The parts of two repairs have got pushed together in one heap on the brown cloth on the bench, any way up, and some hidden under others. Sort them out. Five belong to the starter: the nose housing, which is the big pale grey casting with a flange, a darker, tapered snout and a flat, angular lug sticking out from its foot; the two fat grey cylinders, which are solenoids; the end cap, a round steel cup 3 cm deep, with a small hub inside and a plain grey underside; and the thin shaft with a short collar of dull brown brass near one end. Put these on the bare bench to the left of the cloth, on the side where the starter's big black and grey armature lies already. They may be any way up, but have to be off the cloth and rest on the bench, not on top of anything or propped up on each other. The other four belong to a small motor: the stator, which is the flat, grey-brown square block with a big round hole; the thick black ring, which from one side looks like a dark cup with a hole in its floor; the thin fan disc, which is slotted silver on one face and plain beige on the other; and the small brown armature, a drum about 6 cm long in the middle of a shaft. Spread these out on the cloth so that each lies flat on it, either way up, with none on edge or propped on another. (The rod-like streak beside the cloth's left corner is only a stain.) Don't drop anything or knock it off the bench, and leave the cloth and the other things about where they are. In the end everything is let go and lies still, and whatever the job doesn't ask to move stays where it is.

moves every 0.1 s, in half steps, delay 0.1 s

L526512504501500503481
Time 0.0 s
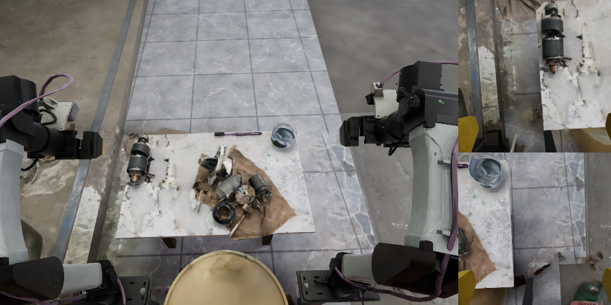C556 R583636352500588547600500500094 L406636346500589546600500500095

L555524506502502505481
L566526508503500508490
L566520512509496510500
L559516518515490512500
L563520520516490515500
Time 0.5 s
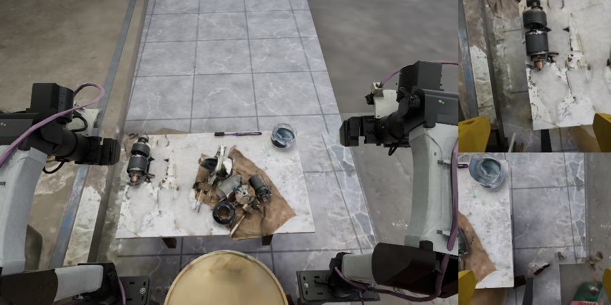C556 R583636352500588547600500500094 L420643346500590544600504493076

L542512518514488509500
L541510522515488510500
L545514523517486513500
L564524522513490516500
L550520521511490511500
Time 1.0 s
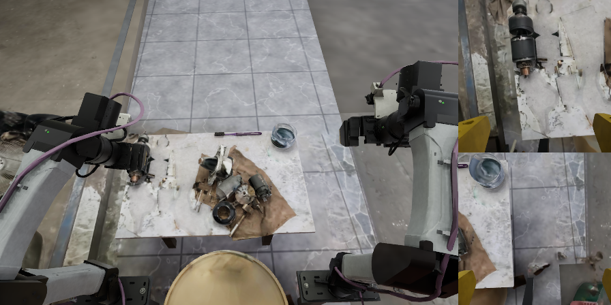C556 R583636352500588547600500500094 L434648347494588548599512491076

L544520525512488513500
L547522522514488514500
L562528521513490516500
L551524519510492512500
L547522522512490513500
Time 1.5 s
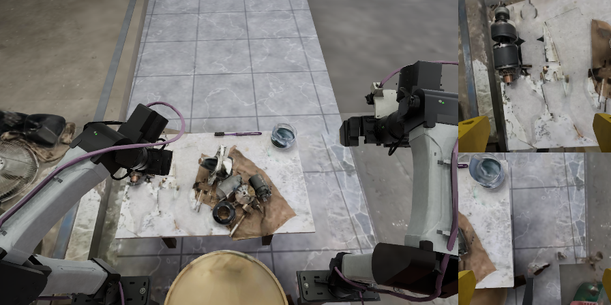C556 R583636352500588547600500500094 L448654349488586550598520491076

L552522520513490516500
L564526522513492518500
L555516519512494513500
L551508524515492510500
L555502523517492511500
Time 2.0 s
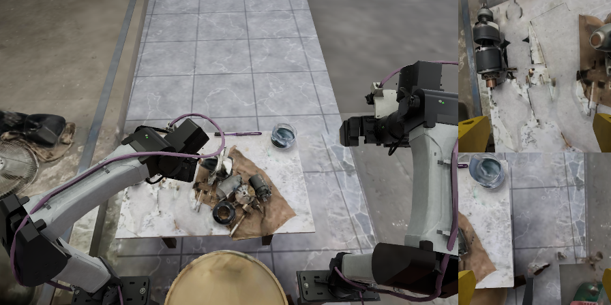C556 R583636352500588547600500500094 L459662350480583551595529491076

L570508524516494515500
L557510519512494513500
L552514515511494515500
L550512515511494515500
L564514518513494518500
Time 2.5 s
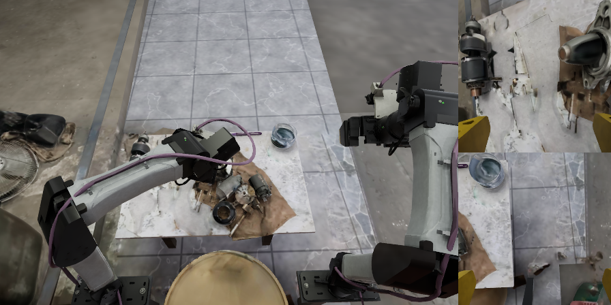C556 R583636352500588547600500500094 L473666354475579555593535493076

L549514512509496516500
L546516509508496518500
L546514509508496518500
L555514512510496519500
L546518509508498518500
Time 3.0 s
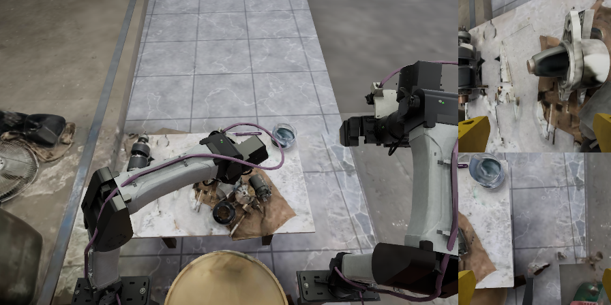C556 R583636352500588547600500500094 L488671356471576558591540494076

L533516504506498517500
L519508505504496517500
L519502507505496515500
L516504504505498515500
L508506501504498517500
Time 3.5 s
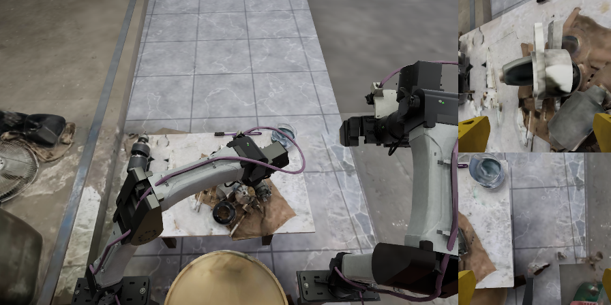C556 R583636352500588547600500500094 L497675357468574559590543495076

L504506501504498517500
L504504501505498515500
L503504503503500514500
L504502501503500514500
L503502503503500514500
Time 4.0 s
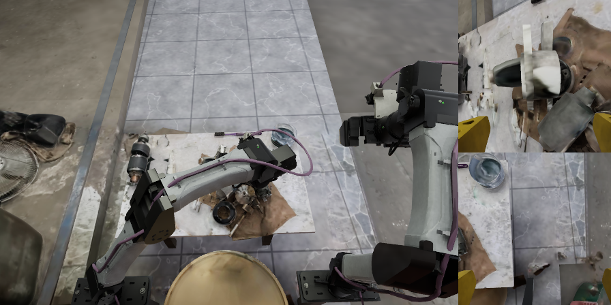C556 R583636352500588547600500500094 L500676357466573559589545495076

L497502501503500514500
L492500499503500514500
L487498499504500512500
L489498500505500510500
L489498500505500510500
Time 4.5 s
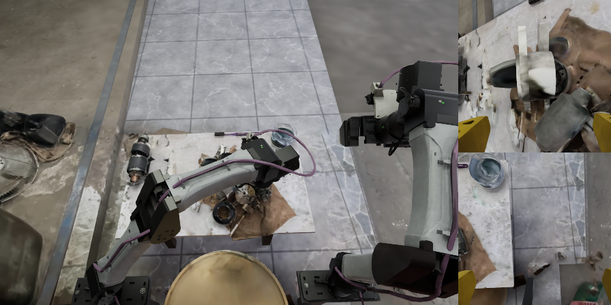C556 R583636352500588547600500500094 L501677357465573559589546495076

L489498500505500510500
L489500500503500510500
L492502499501500509500
L496504500
L498504499
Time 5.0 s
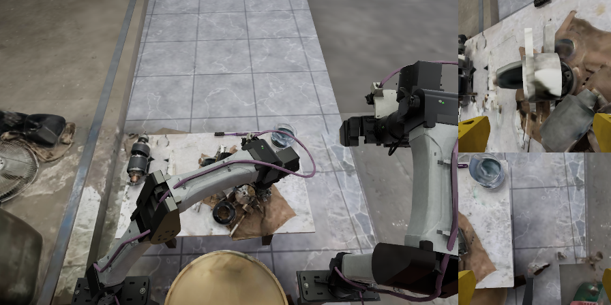C556 R583636352500588547600500500094 L500676357462570560586550496076

hold
L504494501
L504494501
L502496501
hold
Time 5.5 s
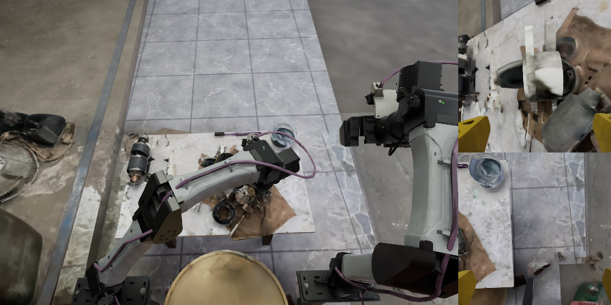C556 R583636352500588547600500500094 L500677357461570560586551496076

hold
L494522517
L487542534501498498500
L488544532
L483540539
L484534543501498496500
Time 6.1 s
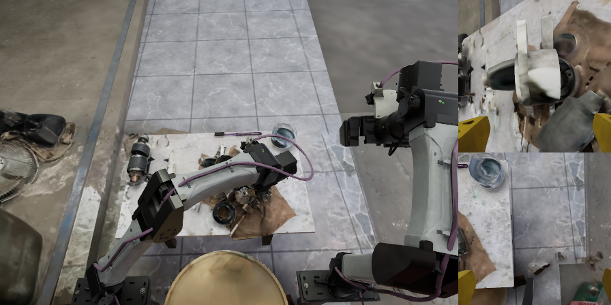C556 R583636352500588547600500500094 L499683360460570559586552496076

L483534540
L486524537
L489520528
L491518524
L492514522
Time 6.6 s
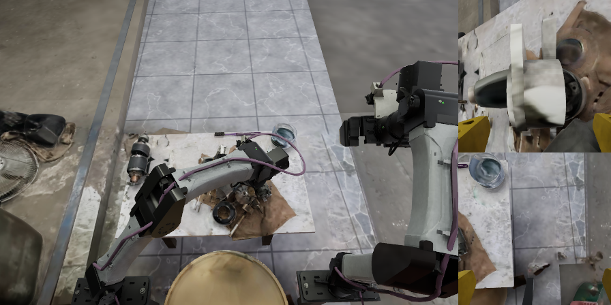C556 R583636352500588547600500500094 L496688365460570559586551497076

L488514521
L486514520
L486514520
L486510520
L489508517
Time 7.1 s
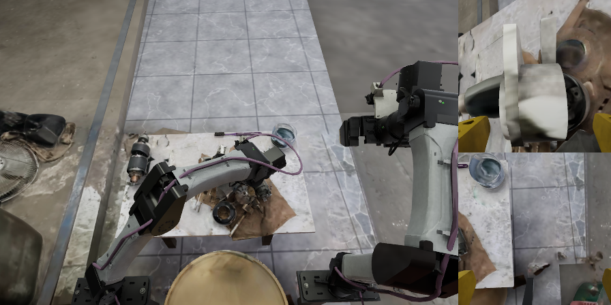C556 R583636352500588547600500500094 L495691367460570559585552496076

L491504514
L494498511
L493498508
L493498508
L491498507
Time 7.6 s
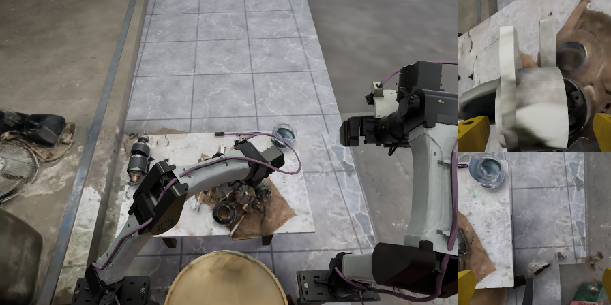C556 R583636352500588547600500500094 L494692368460570559586552496076

L493496508
L496492505
L497490501
L501490498
L501490498
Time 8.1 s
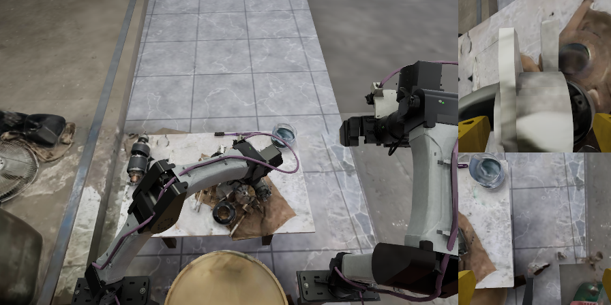C556 R583636352500588547600500500094 L493693369460570559586552496076

L503492499
L503496499
hold
hold
hold
L503500499500498500460
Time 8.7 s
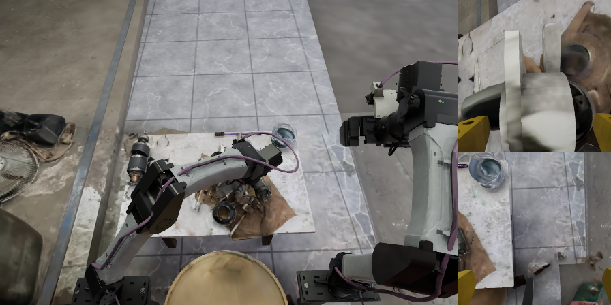C556 R583636352500588547600500500094 L493692369461570559586551497076

L503498499500498500460
L500498500500498500460
L503500499500500500460
L502500501500500500460
L502500501500500500460
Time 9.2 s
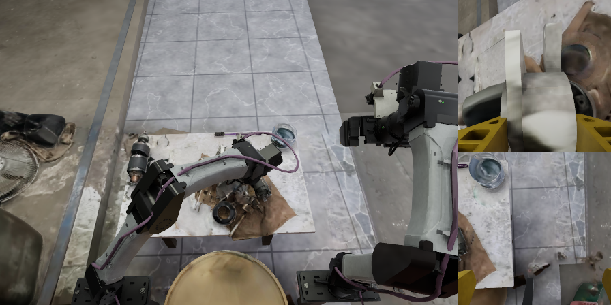C556 R583636352500588547600500500094 L493692369460570559586551497044

L497484503
L492470505
L483444511
L475420516
L469404520506500500490
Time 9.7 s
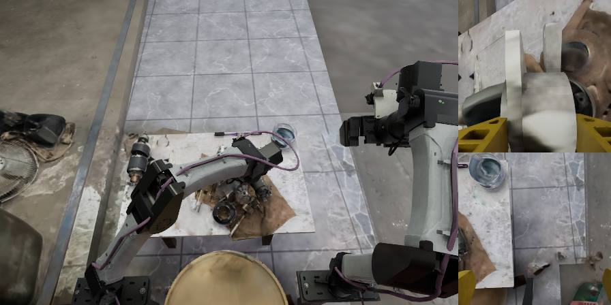C556 R583636352500588547600500500094 L493690368461572557586550495044

L466394521508500501490
L473410515508500501490
L481432512508502501490
L486454508507502503490
L487466506507502503490
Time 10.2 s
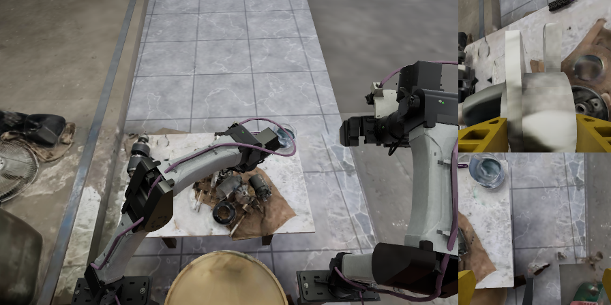C556 R583636352500588547600500500094 L491680370461572557587550496044

L489468507507502503490
L490468509508502501490
L490468509508502501490
L490472509508500501490
L493484508506500502490
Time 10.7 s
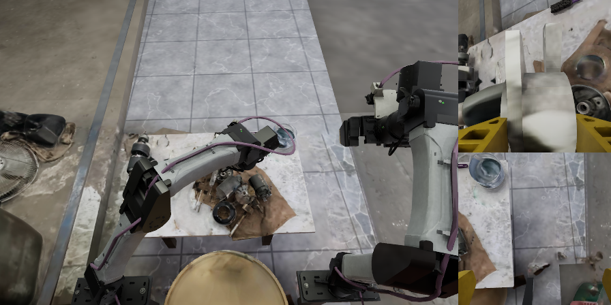C556 R583636352500588547600500500094 L490677370462572558587549496044

L495496507505498504490
L499504504
L499506502
L499508502
L502508501
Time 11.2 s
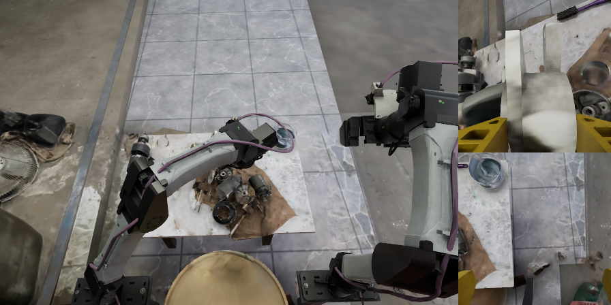C556 R583636352500588547600500500094 L489675371461570559586550497044

L502508501
L502508501
L502508501
L502508501
L502508501
L502508501
L502508501
L502506501
hold
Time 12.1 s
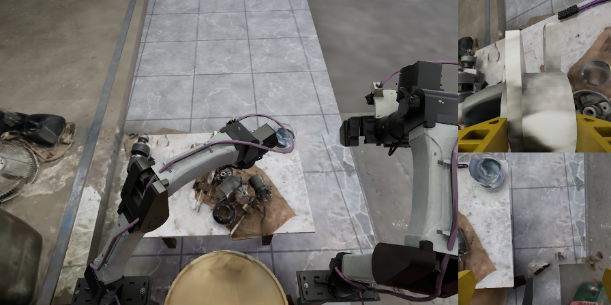C556 R583636352500588547600500500094 L489676371460570559586551497044

hold
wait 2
L476502512497502486490
L450506526495502474490
L448504525494502472490
L447484531494504459490
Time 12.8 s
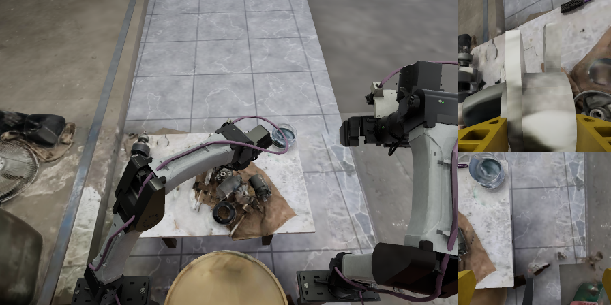C556 R583636352500588547600500500094 L480681373459573555587550497044

L465474536497508445490
L471482532492514437490
L473488532489514434490
L478492535489516434490
L488492532489518432490
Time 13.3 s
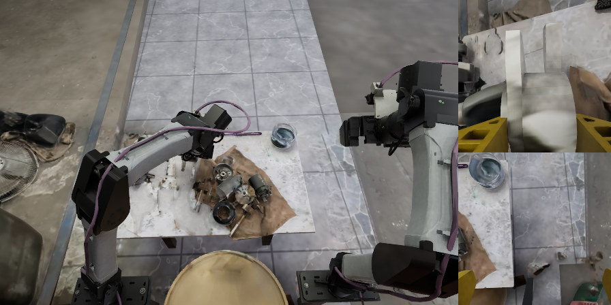C556 R583636352500588547600500500094 L465680380477584548596526500044

L496490528488520431490
L499484530488520429490
L499478532489520427490
L498476529491520428490
L497478531491520428490
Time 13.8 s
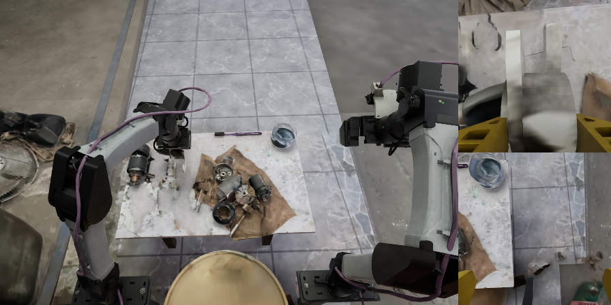C556 R583636352500588547600500500094 L452684386502593536600497501044

L498478533491520428490
L504492534490522430490
L511504532490522436490
L522514521492522443490
L534506511495522451490
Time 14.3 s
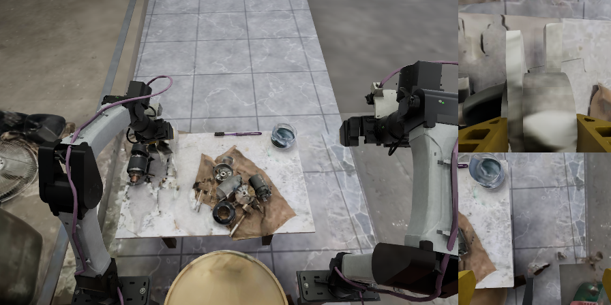C556 R583636352500588547600500500094 L441687392526593527596472505044

L541504505500520460490
L541498505505518465490
L542496507508516469490
L542498507508514469490
L542504507508514469490
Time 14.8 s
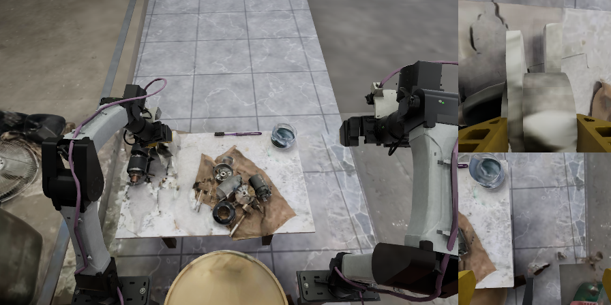C556 R583636352500588547600500500094 L441691392532592523594467503044

L543508506508512469490
L541510505507512471490
L541508505507512471490
L541504505507512471490
L540502502504512472490
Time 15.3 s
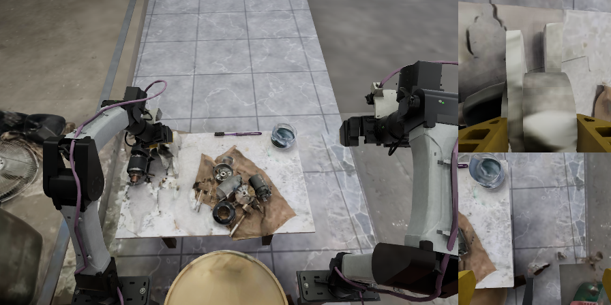C556 R583636352500588547600500500094 L441693393533591525594465503044

L539502500504512472490
L539502498504512474490
L539502498504512474490
L537502497502512473490
L536500494501512475490
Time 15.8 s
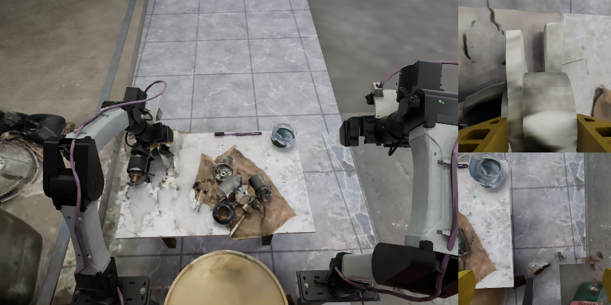C556 R583636352500588547600500500094 L442694393535590526593463501044

L534498494500510478490
L533498493499510480490
L529498492497508484490
L522498491497506486490
L518498492497504490490
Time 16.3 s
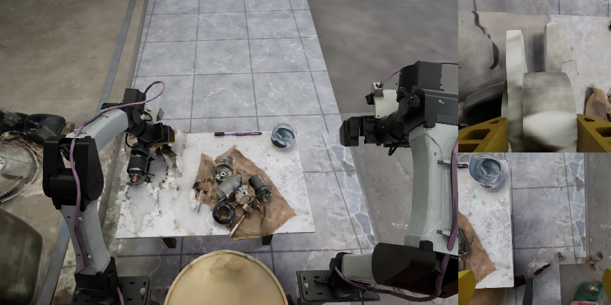C556 R583636352500588547600500500094 L444694394542587526590457498044

L511498493498502495490
L506496496
L501496498
hold
hold
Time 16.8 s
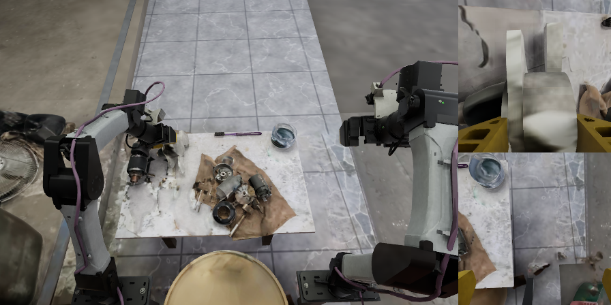C556 R583636352500588547600500500094 L445694393545586525589454497044

L500496500500500500522
L500496500500500500522
L500496500500500500520
L496498500
L494500500
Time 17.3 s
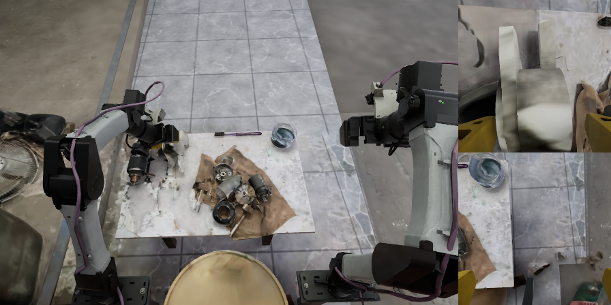C556 R583636352500588547600500500094 L446693393546585524588453497065

L494500500
L483476494
L471454487
L496446471496494509500
L525438462496490516500
L530446466498488516500
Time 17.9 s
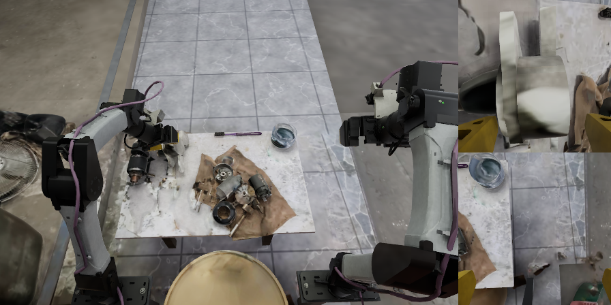C556 R583636352500588547600500500094 L446691390545587521589454499065

L550468463495484519500
L556492466492480522500
L554506465489474524500
L557508464490472526530
L555506467491468529530
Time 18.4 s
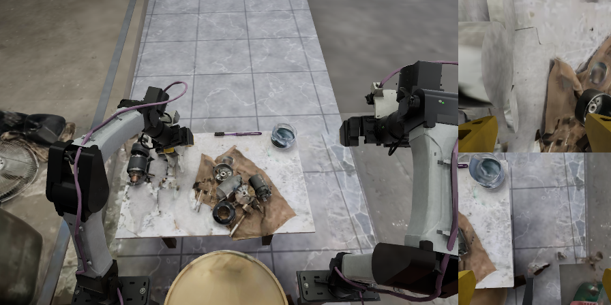C556 R583636352500588547600500500094 L462688382533592519594465505079

L547506473491468529516
L549506478493468529500
L549518478492466533500
L544528474489466534500
L544532468487468534500
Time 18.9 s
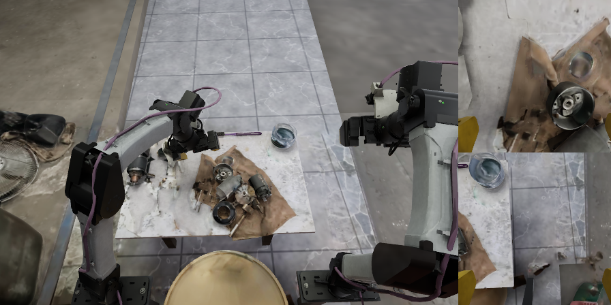C556 R583636352500588547600500500094 L478688376517597518596480517094

L537526471491468531500
L529522475493470529500
L517518479495474526500
L509518482495478524500
L501518485496480522500
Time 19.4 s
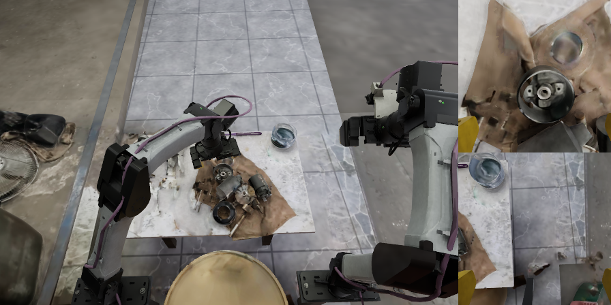C556 R583636352500588547600500500094 L489690370505599515596491528094

L497516490497484520500
L497516490497486518500
L497514492498488516500
L497514492499490515500
L497516492499492515500
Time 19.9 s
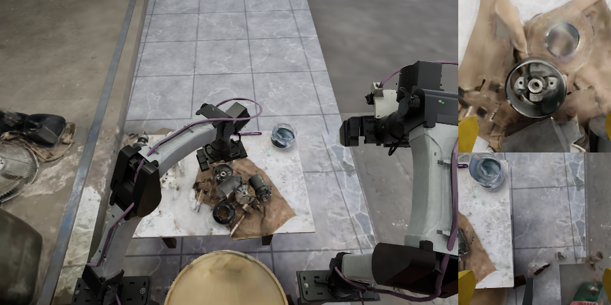C556 R583636352500588547600500500094 L493691369500599514594495533094

L497516492499492515500
L493514495499492515500
L490514498499492513500
L485512501499494513500
L482512502501494513500
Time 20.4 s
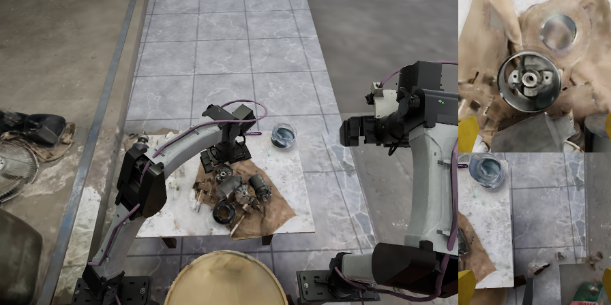C556 R583636352500588547600500500094 L495691368498599513594497535094

L482512502502496511500
L482512502502496511500
L487512501500498511500
L490512498499498508500
L494510498
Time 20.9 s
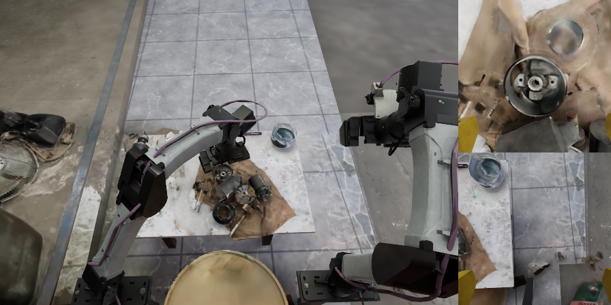C556 R583636352500588547600500500094 L493693368493599513593501537094

hold
L500494500
L500494500
L500496500
L500496500
L500496500
L500496500
L500496500
L500496500
L500496500
L500496500
L500496500
L502494501
